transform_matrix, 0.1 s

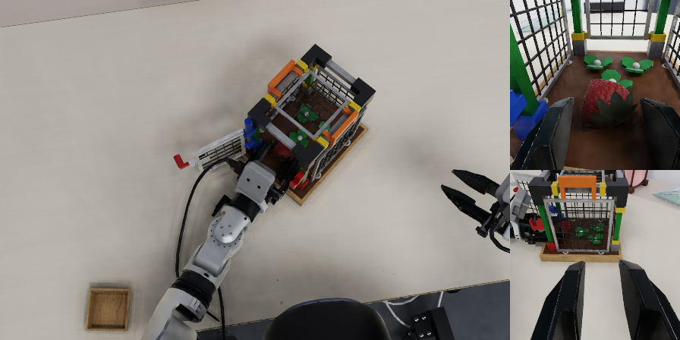R 268 -237 176, 69 67 -29, 70 -71 1, 25. L 376 -9 33, 77 -62 -12, -63 -78 -2, 50. Camera 81 62 938, 29 -2 -96, -8 -100 0
right matrix: 0.203 0.699 0.686 0.268 0.207 -0.715 0.668 -0.237 0.957 0.007 -0.290 0.176; gripper: 0.025
left matrix: 0.080 -0.627 0.775 0.376 -0.085 -0.779 -0.622 -0.009 0.993 -0.016 -0.115 0.033; gripper: 0.050

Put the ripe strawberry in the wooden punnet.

right matrix: 0.204 0.699 0.686 0.268 0.208 -0.715 0.667 -0.237 0.957 0.007 -0.292 0.176
left matrix: 0.078 -0.624 0.777 0.379 -0.072 -0.781 -0.620 -0.007 0.994 -0.007 -0.106 0.036; gripper: 0.051
